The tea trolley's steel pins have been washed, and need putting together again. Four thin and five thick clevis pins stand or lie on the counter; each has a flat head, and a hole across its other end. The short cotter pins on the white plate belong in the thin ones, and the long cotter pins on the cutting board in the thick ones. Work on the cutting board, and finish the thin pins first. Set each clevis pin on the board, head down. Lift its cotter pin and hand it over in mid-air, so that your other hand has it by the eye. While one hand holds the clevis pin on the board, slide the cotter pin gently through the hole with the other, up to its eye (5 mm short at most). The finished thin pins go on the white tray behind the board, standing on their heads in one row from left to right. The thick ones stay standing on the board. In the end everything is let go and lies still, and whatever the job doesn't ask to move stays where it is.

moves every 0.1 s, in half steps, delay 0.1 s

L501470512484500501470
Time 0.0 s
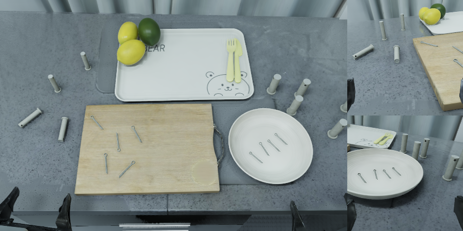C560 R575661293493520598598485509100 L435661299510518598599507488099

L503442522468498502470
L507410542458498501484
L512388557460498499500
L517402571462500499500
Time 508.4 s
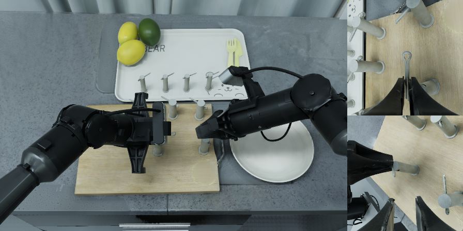C560 R516645324425566508562565544020 L496654328549580535494543410003

R485490481496496506500 L536458502542534495497
R485492481496496506500 L534458502542534495497
R487492481496494506500 L532458502540530495497
R489494483496496504500 L530458502538526496497
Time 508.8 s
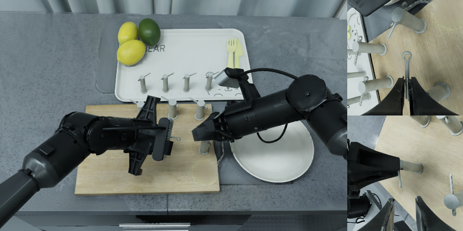C560 R514645323425565506561566544020 L499654327553576537472557423003

R489494483496496504500 L526460502534520494497
R489492481496496504500 L524460502530516492497
R491492483498496504500 L520460505521508489497
R495490484498496504500 L518458507515502487497
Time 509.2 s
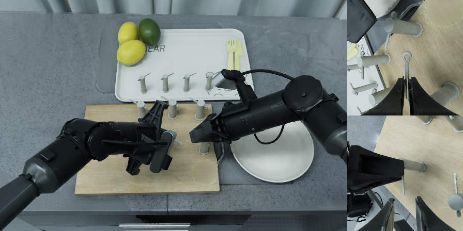C560 R513646322425566504561567543020 L501654326556573538459565436003

R495490486 L516458507509498485497
R497490486 L516458507509496483497
R497490486 L517458509507494484497
R497490488 L517460509507494484497
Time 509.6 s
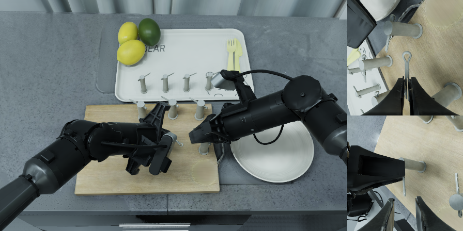C560 R513646322424565504560567543020 L501654326557572539458566438003

R497492490 L513466507505494488497
R499494492 L510474505505496492497
R500496494 L506484504504498494497
L502492504
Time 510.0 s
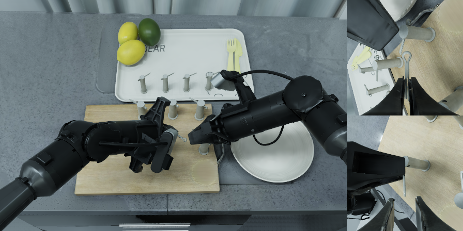C560 R512645321423564503559568543020 L503650327560568542463570439003

hold
hold
hold
hold
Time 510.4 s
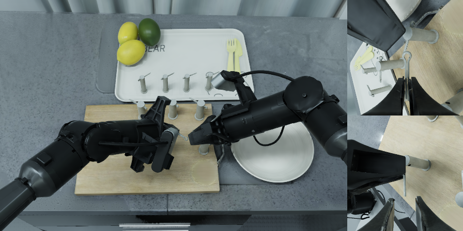C560 R512645320423564503559568543020 L503649327561567542464571439003

R496506498
R492510497500498502500
R490510497
R488510501
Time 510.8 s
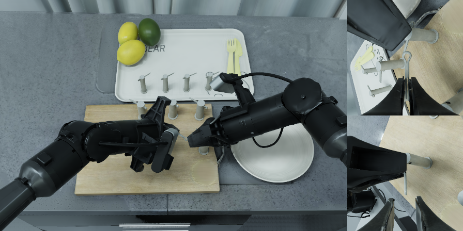C560 R512646319423564501558569544020 L503649327561567542463571440003

R488512505
R490510507
R493510511
R491512511
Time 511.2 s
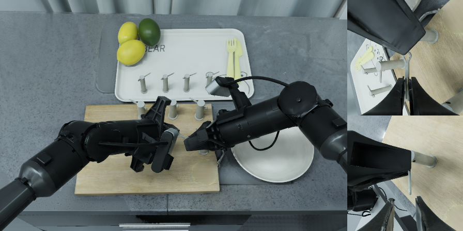C560 R510646318423563500557569545020 L503649327561567542463571440003

R493512511
R495512510
R499512510
R499510510
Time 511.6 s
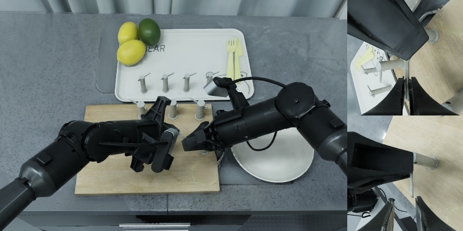C560 R509647318423563501557569545020 L503649327561567542463571440003

R501508508
R500504504
hold
hold
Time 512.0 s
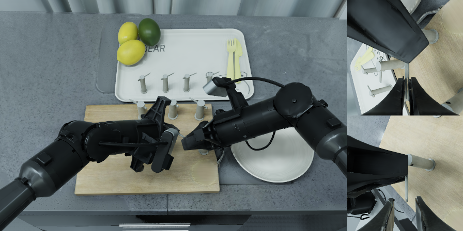C560 R509648319423564501557569544020 L503649327561567542463571440003

hold
R500502502
R498502506
R498502504
hold
R498496502
